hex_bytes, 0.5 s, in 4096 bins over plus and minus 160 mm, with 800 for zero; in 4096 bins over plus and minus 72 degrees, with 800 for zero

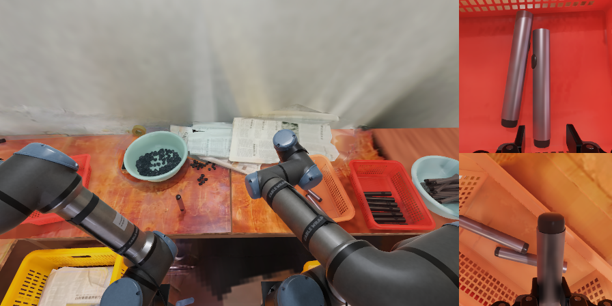R 283 816 532, 36 92 13, -73 20 65, 23. L -820 905 489, 17 98 3, 18 0 -98, 44. Camera 964, 0 77 64, 100 0 0

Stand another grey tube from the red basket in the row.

C1CCD25938A2AB0536FFC800800800800800800813
